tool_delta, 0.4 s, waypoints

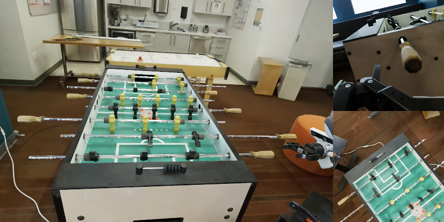R 658 578 779, -99 0 -14, -13 22 97, 88. Camera 679, 5 47 88, 100 -10 0

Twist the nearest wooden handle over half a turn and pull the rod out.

R479510542500500500500
